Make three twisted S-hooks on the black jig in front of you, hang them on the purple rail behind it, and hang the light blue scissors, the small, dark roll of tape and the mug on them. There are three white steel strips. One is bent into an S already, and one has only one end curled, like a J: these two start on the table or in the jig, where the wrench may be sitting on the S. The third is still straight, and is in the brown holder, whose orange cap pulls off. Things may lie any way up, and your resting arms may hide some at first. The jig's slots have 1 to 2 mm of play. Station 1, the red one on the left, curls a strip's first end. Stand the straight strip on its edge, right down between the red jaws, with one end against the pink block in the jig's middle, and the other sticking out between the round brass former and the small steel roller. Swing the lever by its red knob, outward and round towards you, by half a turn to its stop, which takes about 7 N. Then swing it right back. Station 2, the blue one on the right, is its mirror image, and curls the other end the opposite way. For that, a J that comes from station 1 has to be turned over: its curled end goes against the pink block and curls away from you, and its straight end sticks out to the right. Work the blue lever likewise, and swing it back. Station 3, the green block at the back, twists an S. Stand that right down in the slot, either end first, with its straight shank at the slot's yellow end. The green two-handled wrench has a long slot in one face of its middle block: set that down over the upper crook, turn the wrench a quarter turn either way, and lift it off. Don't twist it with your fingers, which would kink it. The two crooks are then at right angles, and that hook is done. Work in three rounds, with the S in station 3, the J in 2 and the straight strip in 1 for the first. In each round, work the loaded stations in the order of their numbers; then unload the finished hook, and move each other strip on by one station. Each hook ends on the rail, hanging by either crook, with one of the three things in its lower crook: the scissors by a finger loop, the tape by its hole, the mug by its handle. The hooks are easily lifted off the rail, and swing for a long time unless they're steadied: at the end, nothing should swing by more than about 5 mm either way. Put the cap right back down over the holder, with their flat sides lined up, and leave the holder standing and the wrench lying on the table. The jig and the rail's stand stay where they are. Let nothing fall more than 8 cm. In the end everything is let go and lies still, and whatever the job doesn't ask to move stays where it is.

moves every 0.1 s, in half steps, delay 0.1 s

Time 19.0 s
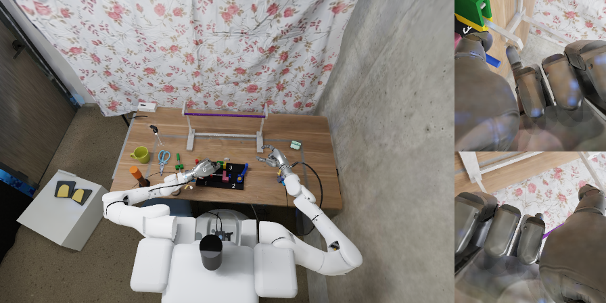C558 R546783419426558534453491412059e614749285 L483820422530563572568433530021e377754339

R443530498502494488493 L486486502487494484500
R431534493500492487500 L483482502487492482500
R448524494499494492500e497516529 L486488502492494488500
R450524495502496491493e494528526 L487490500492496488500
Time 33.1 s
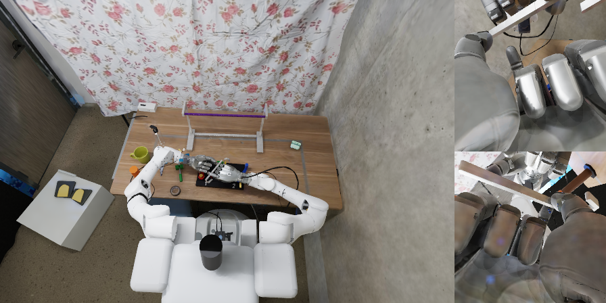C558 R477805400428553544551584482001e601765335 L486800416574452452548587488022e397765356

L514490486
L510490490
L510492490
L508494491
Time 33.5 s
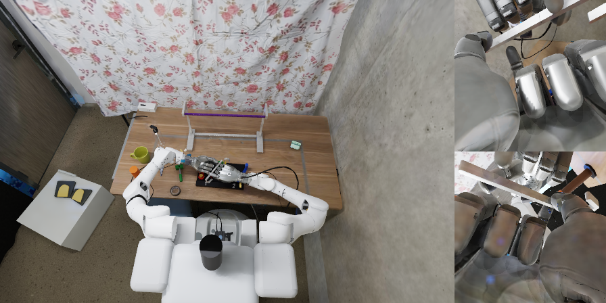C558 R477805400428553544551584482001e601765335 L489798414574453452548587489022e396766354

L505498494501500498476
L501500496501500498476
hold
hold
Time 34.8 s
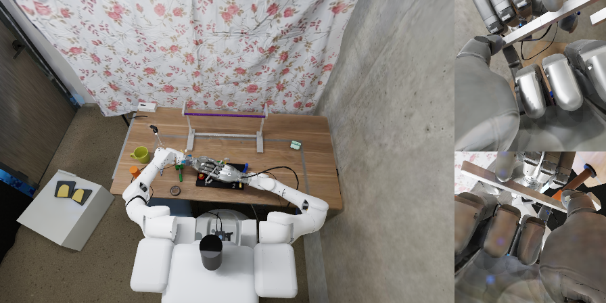C558 R477805400428553544551584482020e601765335 L489798413574453451549587489002e395766353

hold
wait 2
R520486488
R540472476
R549456478495502506500 L502500501507500503500
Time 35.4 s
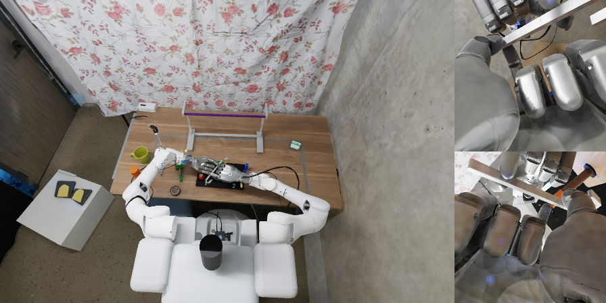C558 R480803399428554544552584482021e603763334 L489798413573453451549587489002e395766353

R545450482490504510500 L504500501517502508500
R543448501482508513500 L506502502526502513500
R541448515476512517500 L509502502529502515500
R530462514483510512500 L507500501522502510500
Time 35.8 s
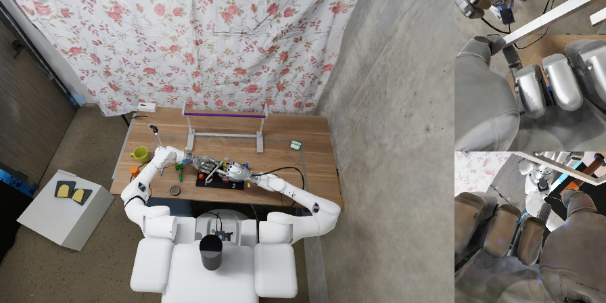C558 R490793399426552543544585471021e609755328 L490799413576464445542591500002e394765352

R533466514484508513500 L511502499522502510500
R539460519480510515500e513486477 L514508501526502513500
R541466520483510512500e512488476 L513502500522504510500
R542468518482508513500 L516504500522502510500
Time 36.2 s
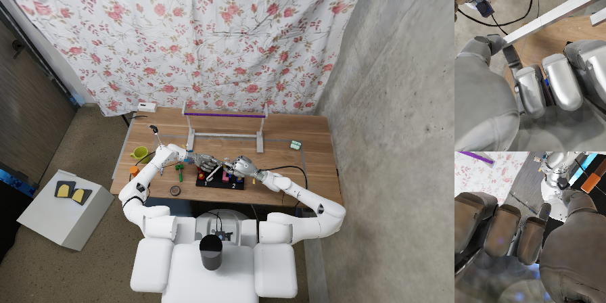C558 R497784403424551542533584457021e612751325 L493800413577480439535593514002e392764351

R548466520477510515500 L519506502527502511500
R546470522482510513500 L518504499525502510500
R546470519483510512500 L520506498524502512500
R552470521480510515500 L522508498526502513500
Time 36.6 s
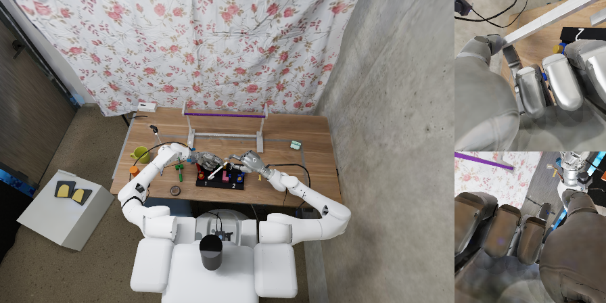C558 R507778408422549540521580443021e615746322 L496801413577497436528592529002e391764351

R551472520482510513500 L522506498524504512500
R552474521480510512500 L524508496522504510500
R556472522480510512500e508480478 L526510500526502513500
R552476521483508512500e506484479 L526508500524502512500
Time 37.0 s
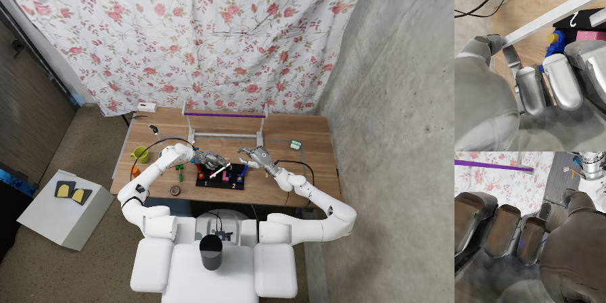C558 R518771413420546539508572431021e617740319 L500804413576515436520587544002e391764351

R555480521482510513500 L528508497524504512500
R561482523479512514500 L530510498527504511500
R556484520480510512500 L531506497524504509500
R556486517480510512500 L531508497522504510500
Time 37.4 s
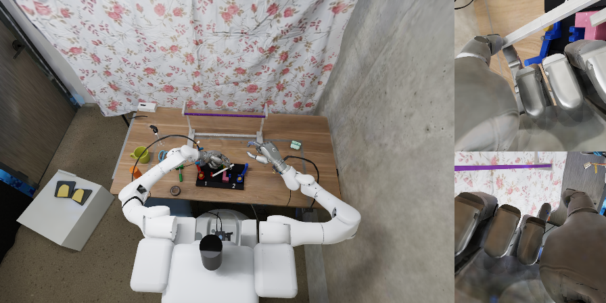C558 R529765418419543539495562422021e618737315 L505806413572533439513580559002e392765351

R563488517479512514500 L532512498526504513500
R556492514480510512500 L531510497524504512500
R557494512480510512500 L534510496525504510500
R563492515477512515500 L534514499528504513500
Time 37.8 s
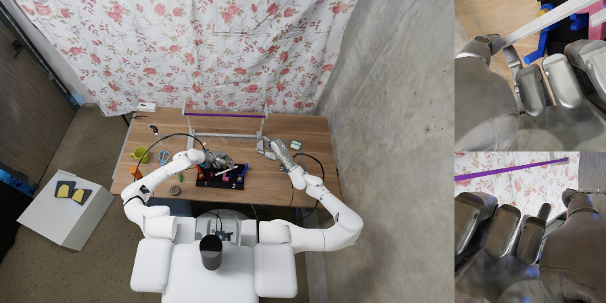C558 R541761422417540539484549415021e618736309 L510809413568549445508570571002e394766352

R552494511480510512500e499512463 L529512495522504510500
R552500509478510511500e499530450 L533514494522504510500
R567494513475514518500 L534518499530502514500
R547490509484510513500 L531510494521504509500
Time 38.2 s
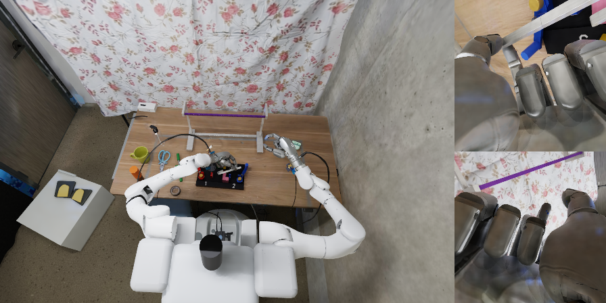C558 R552759426416538539472533410021e617739301 L515813414562564454503556583002e397767354

R543496504483510512500e494534454 L530514491522504510500
R555498506473512517500e490540443 L532522502531504515500
R563496505472516521500 L540526491533506516500
R555496498474516520500 L540528489535506518500
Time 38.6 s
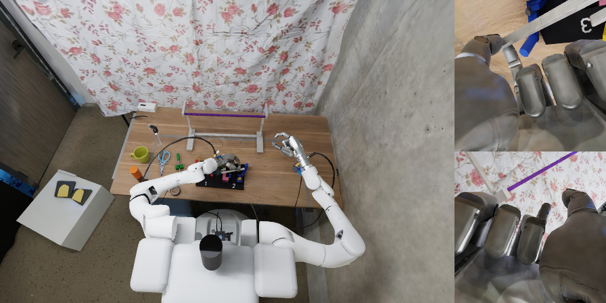C558 R564759428416535541461513409021e616744291 L521817414554578467500539592002e401769356

R547510489471516520500 L536530490535506518500
R541516484471516520500 L534532489535506518500
R530520478471514520500 L528536491535506518500
R524524473471514520500 L525538492535506518500
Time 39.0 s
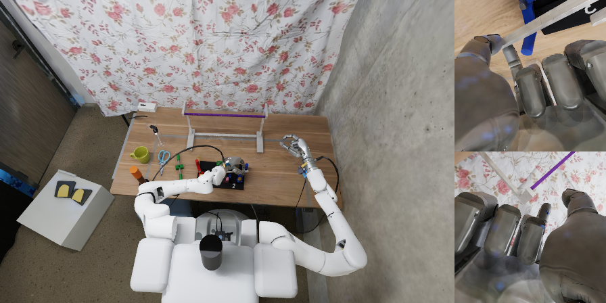C558 R574761426416530544450488414021e615744282 L527823414542590488499514599002e408772358

R513524474477510515500e489504460 L518540494533506516500
R505520478484508510500e491506470 L513536493530504517500
R501510486489504507500 L508526493520502511500
R498502493 L507518495507502503500
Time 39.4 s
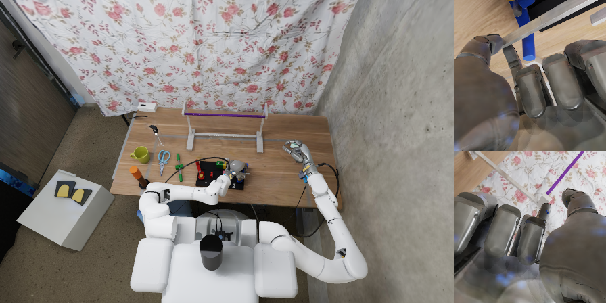C558 R577765422416528546447471421021e613745276 L529830413532595507501492600002e415774359

L503516503
L502516501
R498504499 L503514500
R498502499 L503512500
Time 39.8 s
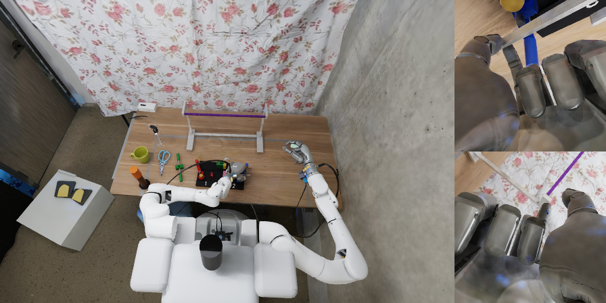C558 R577765422416528546447469421021e613744275 L530834413531595509502491600002e416775358

R498502499 L502512501
L502512501e503514484
L503508503e503512487
L503504500
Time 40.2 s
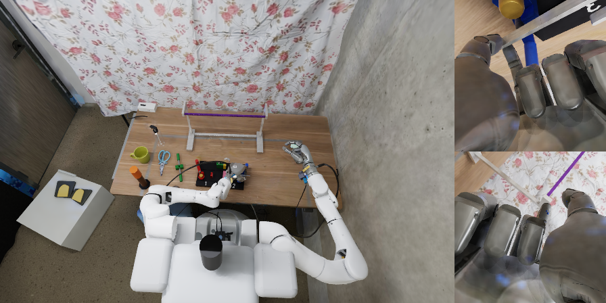C558 R577765422416528546447469421021e613744275 L530836413531595509502490599002e416777356

hold
L503496500
L503496500
L503496500
L502496501
hold
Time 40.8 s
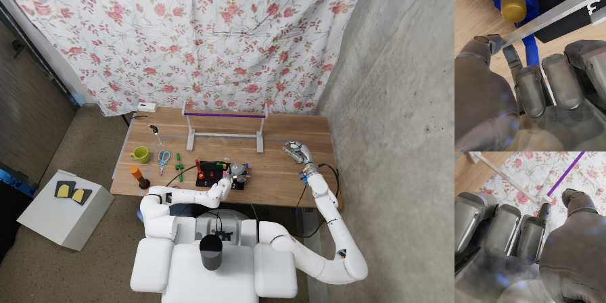C558 R577765422416528546447469421021e613744275 L530837413531595509502490600002e416777356

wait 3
L503504500502502501500
L507506498502504501500
L506512499
L502514501
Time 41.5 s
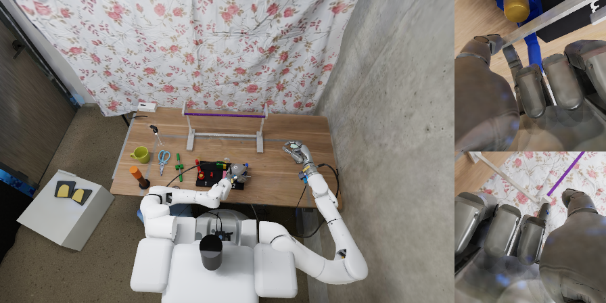C558 R577765422416528546447469421021e613744275 L531837413531595509503490599002e417777356

L499516502
L498518499
L496516499
L492514501
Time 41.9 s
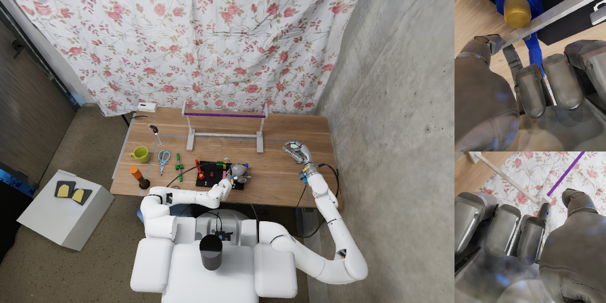C558 R577765422416528546447469421021e613744275 L531840413531595509504489599002e417778355

L493508499
L494506501
hold
hold
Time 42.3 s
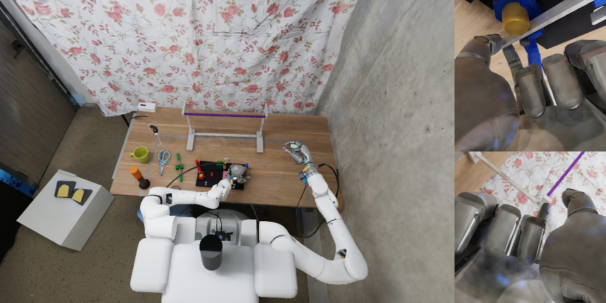C558 R577765422416528546447469421021e613744275 L530841413531595509504489599002e417778355

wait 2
L499502502499500502524
L499502502500500500524
L499500502502500501515
hold
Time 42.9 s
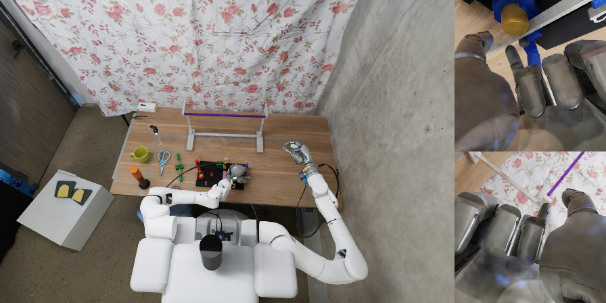C558 R577765422416528546447469421021e613744275 L530841413531595509503489599020e417778355

hold
hold
hold
L495480496
L488460496
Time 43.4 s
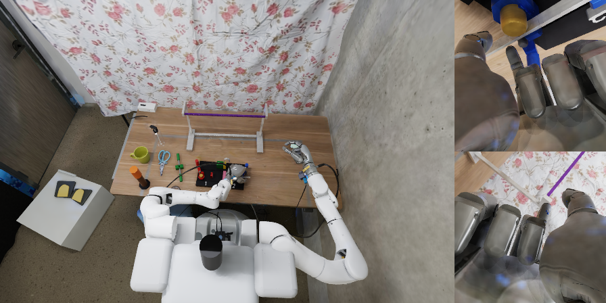C558 R577765422416528546447469421022e613744275 L530841413530595509504489599021e416778355

L486450499
L484450500
L480462499493498492500
L474474500490496484500
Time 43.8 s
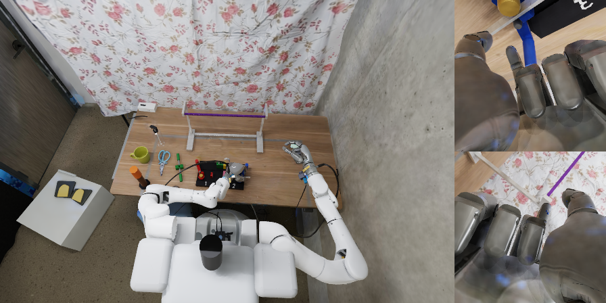C558 R577765422416528546447469421022e613744275 L527832412531595508504490599021e412775356

L450478501488494480510
L433478497488494480510
L426476499489494481505
L426476499491494485507
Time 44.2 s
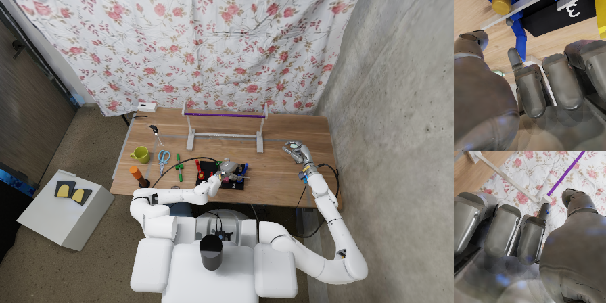C558 R577765422416528546447469421022e613744275 L519827411544590501501498600030e400772350

L423478500493494489506
L423478500496496489500
L446486500498496493500e455476461
L443488500498496496506
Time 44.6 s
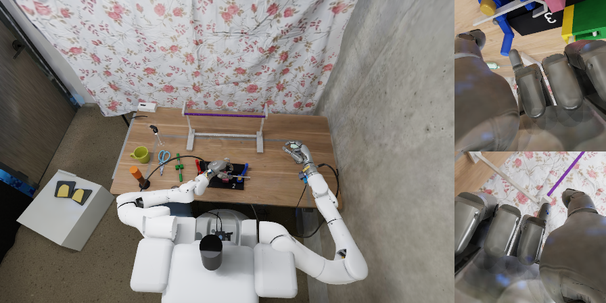C558 R577765422416528546447469421022e613744275 L505822411551586498498503600035e386766342

L437482493498498493506
L420480497499496494500
L443488500
L444490499498498499505
